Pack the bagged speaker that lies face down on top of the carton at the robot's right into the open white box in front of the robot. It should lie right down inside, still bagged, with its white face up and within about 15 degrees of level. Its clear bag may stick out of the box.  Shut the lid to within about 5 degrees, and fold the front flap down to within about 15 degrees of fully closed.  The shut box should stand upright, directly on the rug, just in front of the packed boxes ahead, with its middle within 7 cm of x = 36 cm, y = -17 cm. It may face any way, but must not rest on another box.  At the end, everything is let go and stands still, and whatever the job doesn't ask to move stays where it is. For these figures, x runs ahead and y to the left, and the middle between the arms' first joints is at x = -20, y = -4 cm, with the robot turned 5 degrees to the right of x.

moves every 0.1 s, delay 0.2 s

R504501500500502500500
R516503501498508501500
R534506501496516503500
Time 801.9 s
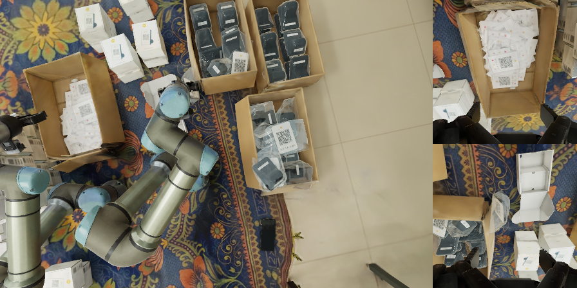C586 R461708324489588545402498479088 L320709295489588545402497481088

R554510500494525505500
R570513496493533507500
R583516489492540508500
R593517479492546509500
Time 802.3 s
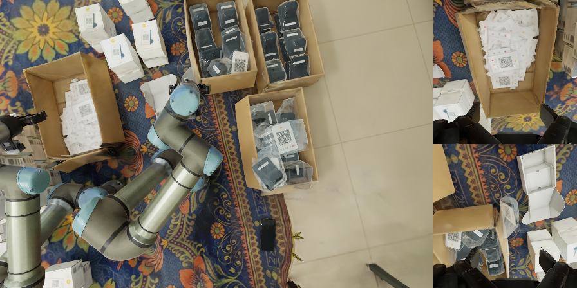C586 R478711324496591542401492507088 L320709295489588545402497481088

R600519467492551510500
R603520454492555510500
R602522440492557511500
R596522428493559511500
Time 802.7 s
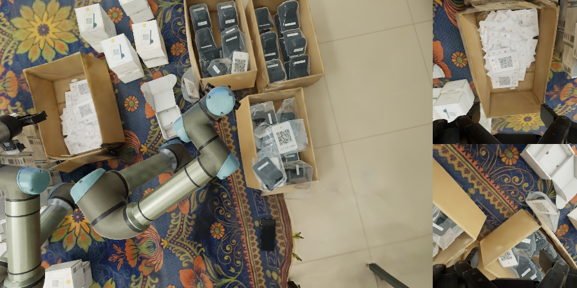C586 R513718313508595531426485565088 L320709295489588545402497481088

R588522416494559511500
R577521408494559510500
R564520403494557510500
R550519403495554509500
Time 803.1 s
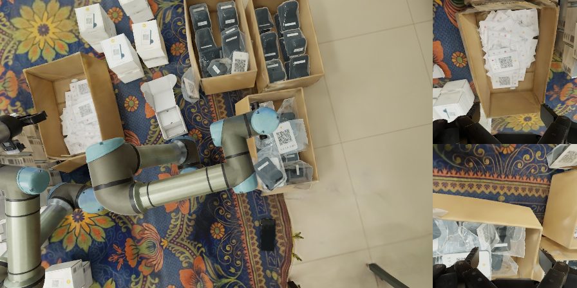C586 R546727284511598515492486599088 L320709295489588545402497481088

R537517405496550508500
R525516412497545507500
R516514422497539507500
R509511435497532505500
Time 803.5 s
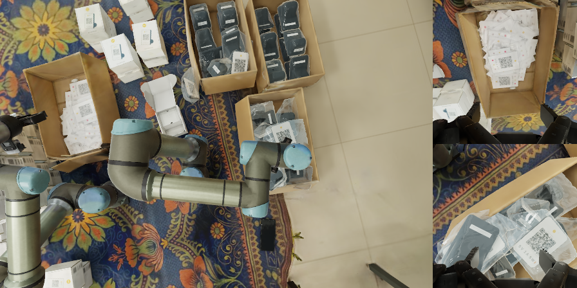C586 R561733249506600503555494583088 L320709295489588545402497481088

R504507451498524504500
R501504471499514502500
R501502488500506501500
R501500497
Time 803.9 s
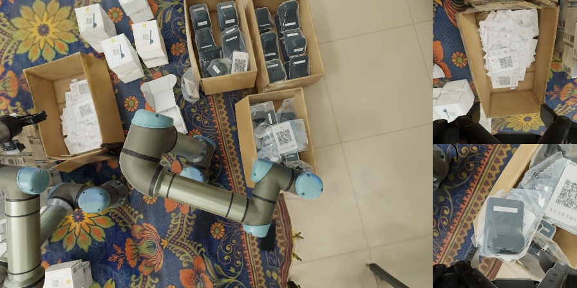C586 R563737230501600500580499560088 L320709295489588545402497481088

hold
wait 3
R499504502497500500500
R498509504494501499500
R497513506491501499500
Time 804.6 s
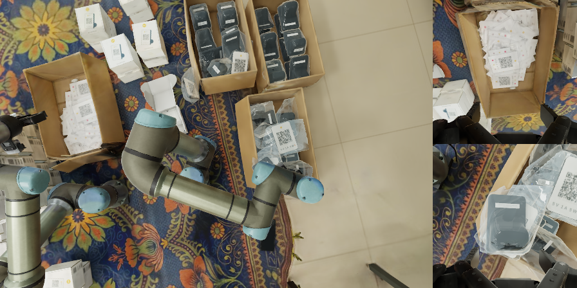C586 R563737229501600499580500560088 L320709295489588545402497481088

R498512506491501498500
R498512506492501498500
R497512506492501498500
R497512506492502498500
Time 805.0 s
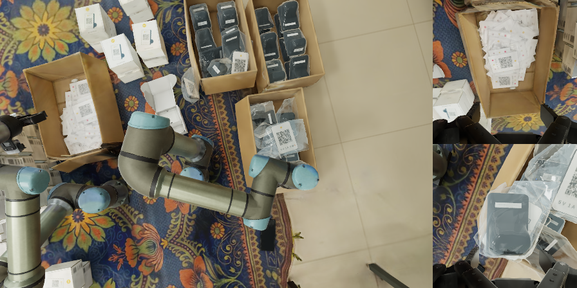C586 R563741231503599488581505558088 L320709295489588545402497481088

R497512507491501498500
R498511504495501499500
R499510501
R501510497
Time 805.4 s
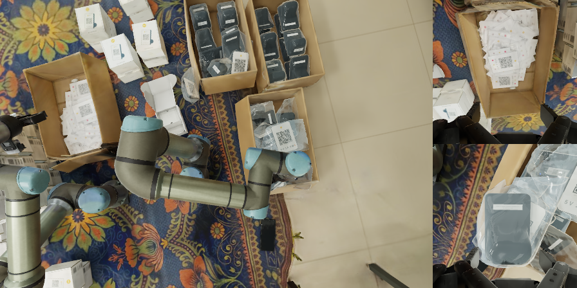C586 R562746233505597478582508556088 L320709295489588545402497481088

R501512497
R500513497
R500514498
R500512498
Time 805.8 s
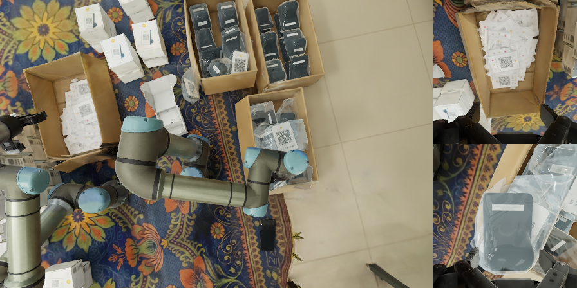C586 R562749232505597478582508556088 L320709295489588545402497481088

R500510498
R500507498
R500506499
R500503500500500500460
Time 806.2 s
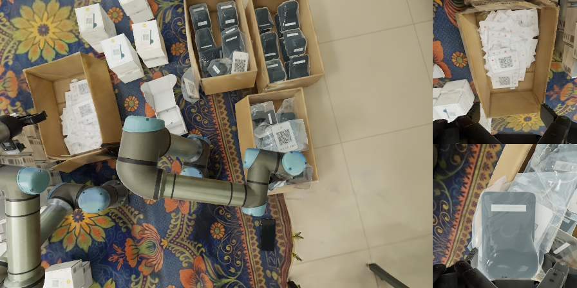C586 R562753231505597478582508556088 L320709295489588545402497481088

R500501500500500500460
R500494500500500500460
R500488500500500500460
R500472500500500500460
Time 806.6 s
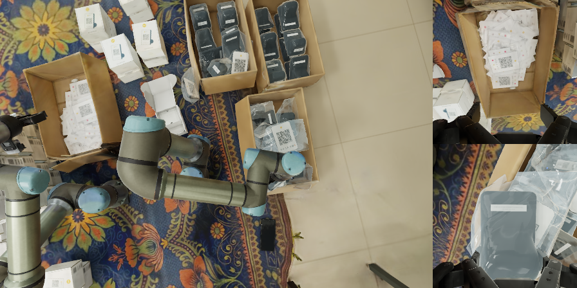C586 R562754231505597478582508556077 L320709295489588545402497481088

R500461501500500500460
R499445503
R499439505
R498433508
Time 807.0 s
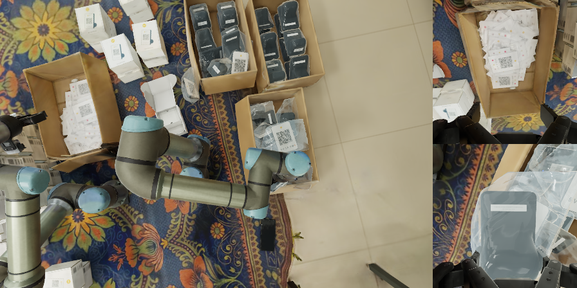C586 R562741232504598478582509556077 L320709295489588545402497481088

R497434511
R495439514
R495445515
R497467510
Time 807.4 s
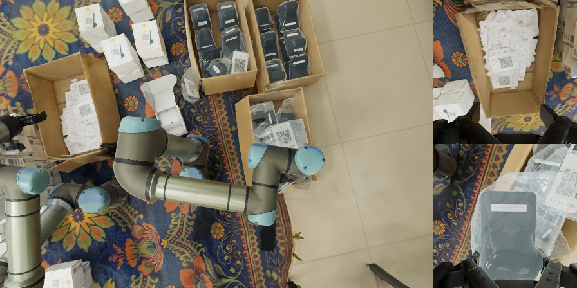C586 R561717235505598478582508556077 L320709295489588545402497481088

R499486504
hold
hold
hold
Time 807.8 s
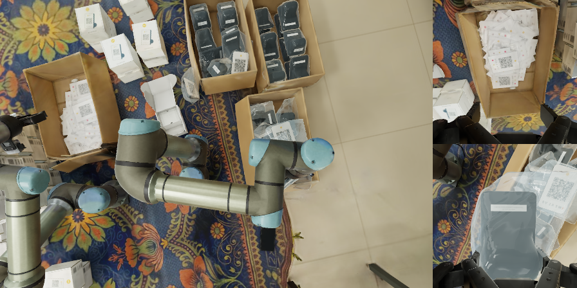C586 R560709238505598478582509556077 L320709295489588545402497481088

hold
R499503507501498501490
R495512525504492506490
R488526551509484513490
R476538577514476521490
R460544598518471526490
R438545612520467532490
R415541618521465537490
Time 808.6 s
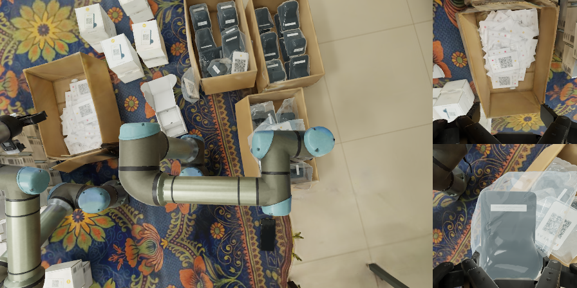C586 R552721262486599493562514577077 L320709295489588545402497481088

R394534616521465542490
R427518572513478527490
R417511565512480528490
R398505565511480533490
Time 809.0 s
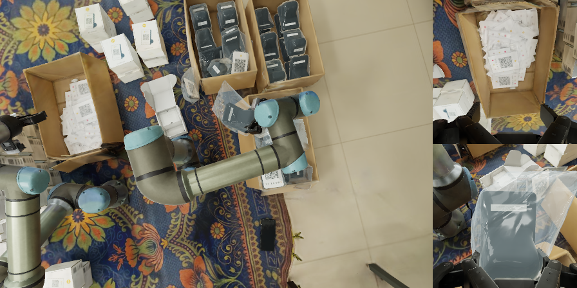C586 R520734302444582502518511598077 L320709295489588545402497481088

R409504557510482530490
R410499547506486529490
R400495544504487531490
R364493553503485540490
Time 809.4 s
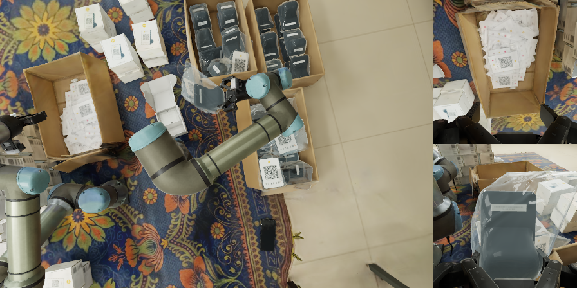C586 R492735320420560497497502600077 L320709295489588545402497481088

R376492541499489535490
R387495531496493529490
R403498522493495523490
R420501515493497516490
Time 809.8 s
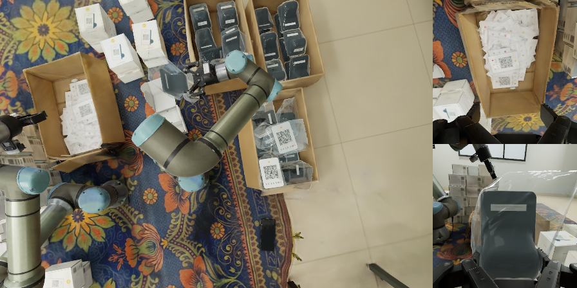C586 R445732337403518483481496598077 L320709295489588545402497481088

R441503509494498511490
R464502506496500506490
R485501503498500503490
R496501501
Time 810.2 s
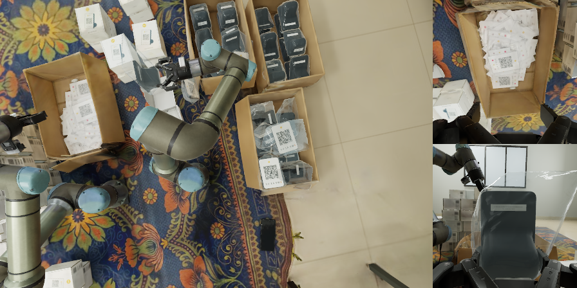C586 R421733342402501479479499598077 L320709295489588545402497481088

hold
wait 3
L504498505499500499500
L517494517497500497500
L536488535494501495500
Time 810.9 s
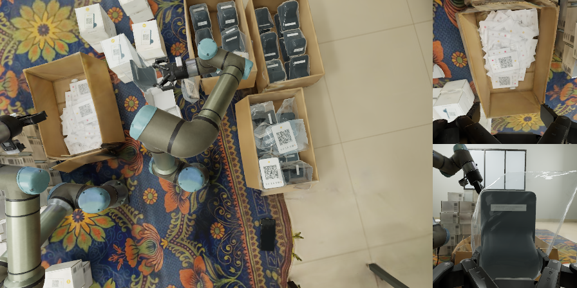C586 R420733342402500479479500598077 L320709296489589545402497481088

L558484552490501493500
L577485563487501493500
L596489568485500493500
L610496566483500494500
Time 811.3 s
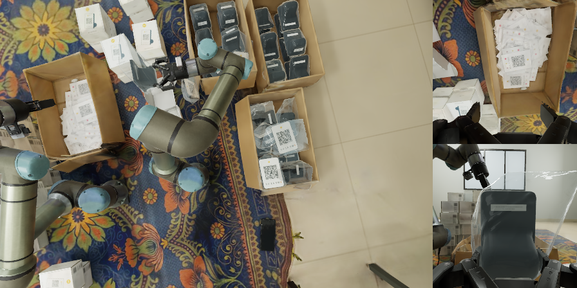C586 R420733342402500479479500598077 L338704312496594535402503482088

L620504560483500496500
L623512549483499498500
L619518536485499500500
L606520523486498501500
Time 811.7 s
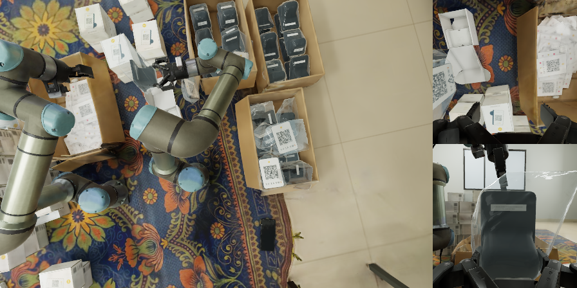C586 R420733342402500479479500598077 L380704334501599515402504481088

L583519513490499502500
L553514506494499502500
L523507502
L506502500
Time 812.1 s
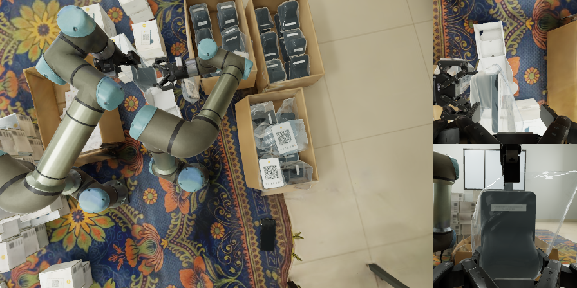C586 R420733342402500479479500598077 L413711340499600501402499479088

hold
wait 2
R500492499
R499484499500501500490
R499486499
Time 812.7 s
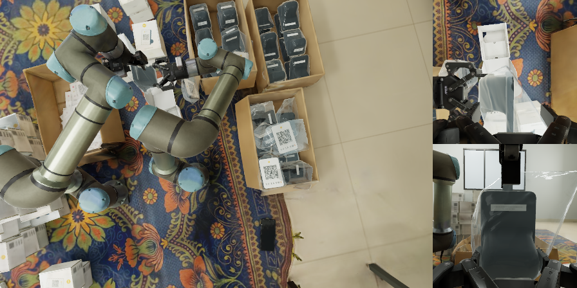C586 R420733342402500479479500598077 L414712340499600500402499479088

R500493500
hold
hold
hold
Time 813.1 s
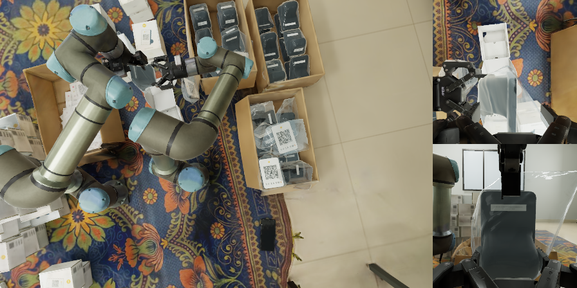C586 R420729342402500480480500598077 L414712340499600500402499479088

hold
L500500500500500500460
L500500500500500500460
L500500500500500500460
L500500500500500500460
L500500500500500500460
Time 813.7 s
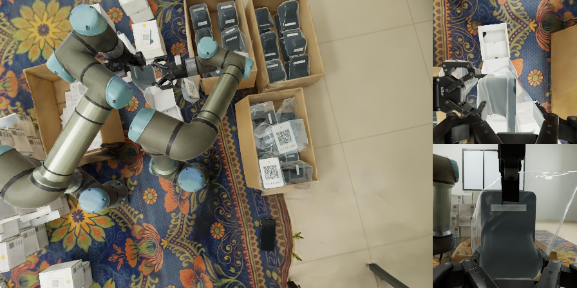C586 R420729342402500480480500598077 L414712340499600500402499479054

L500500500500500500460
L500500500500500500466
L500500500500500500482
L500500500500500500488
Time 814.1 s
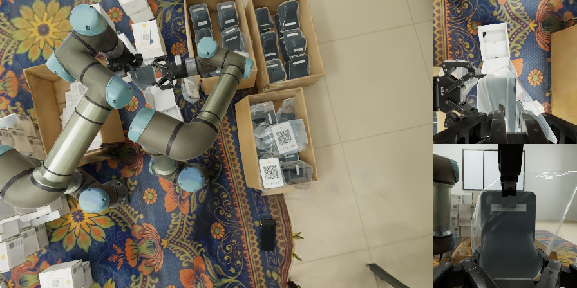C586 R420729342402500480480500598077 L414712340499600500402499479012

L500500500500500500488
L500500500500500500488
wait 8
R500500500500500500514
R500500500500500500510
R500500500500500500510
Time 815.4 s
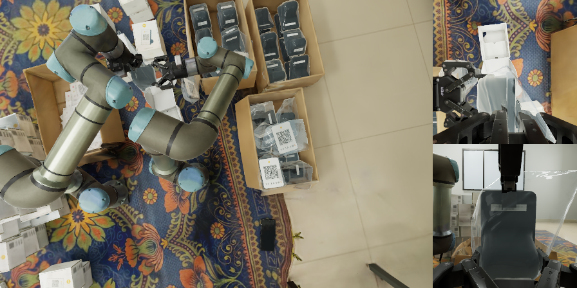C586 R420729342402500480480500598077 L414712340499600500402499479012

R500500500500500500507
hold
hold
R504499500501499498500
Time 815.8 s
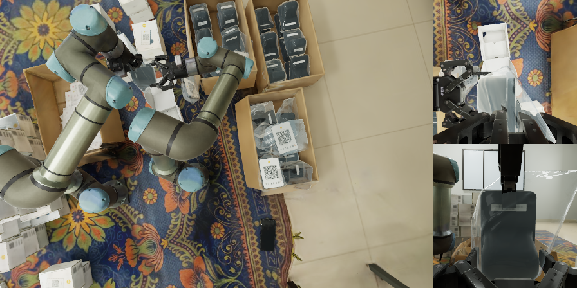C586 R420729342402500480480500598087 L414712340499600500402499479012

R516497502503498493500
R533494505505496486500
R549492509507496478500
R561490513507497472500
R568488515507500468500
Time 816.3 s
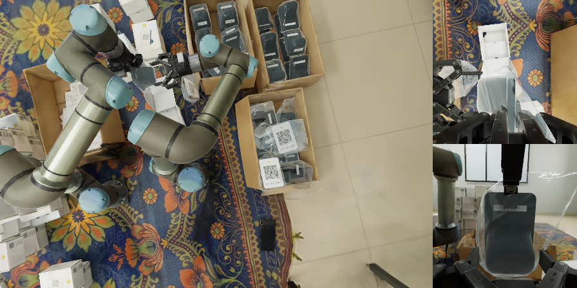C586 R429728343404516476476498597087 L414712340499600500402499479012

R568486516506503469500
R559486514505505473500
R540489510503504482500
R519495505501502491500
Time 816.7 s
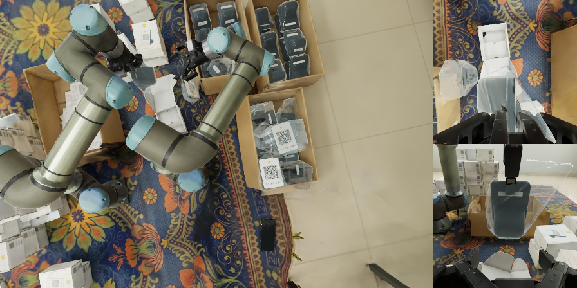C586 R453723348417552481478500597087 L414712340499600500402499479012

R505499501
hold
hold
hold
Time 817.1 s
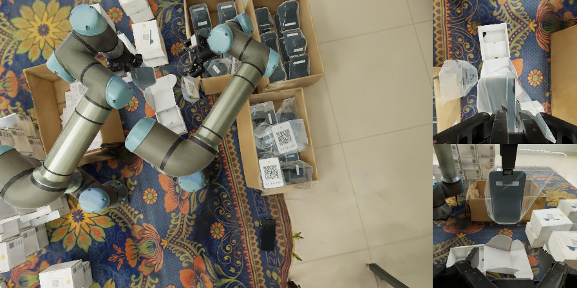C586 R458721350421559483479501598087 L414712340499600500402499479012

hold
L501503499498499500490
L503512495495495500490
L505525490489489500490
L506537483484483501490
L508547478478478502490
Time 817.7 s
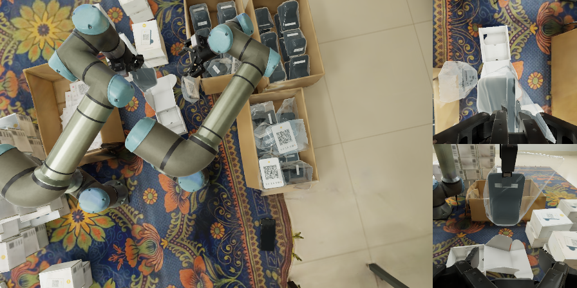C586 R458721350421559483479501598087 L415715339499600495404498474012

L510552472475474504490
L511555469471470507490
L512553466469466510490
L513550466467464513490
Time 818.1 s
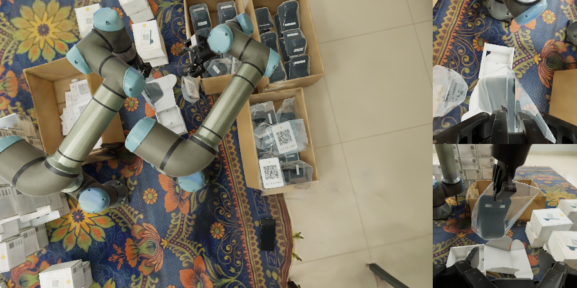C586 R458721350421559483479501598087 L419733329501594465416481448012

L514546466466463516490
L515541469466464518490
L515536474467465520490
L515531479468468521490
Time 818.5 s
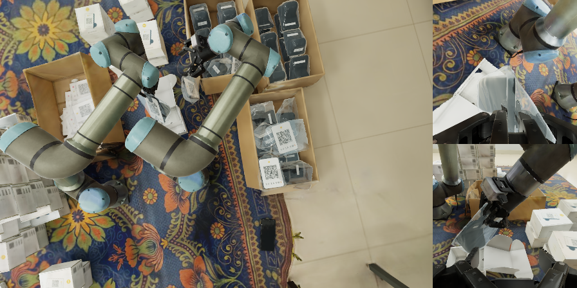C586 R458721350421559483479501598087 L424750317510572431453442433012

L514527484470471521490
L513522488473476520490
L511518493478480517490
L509514496483485513490
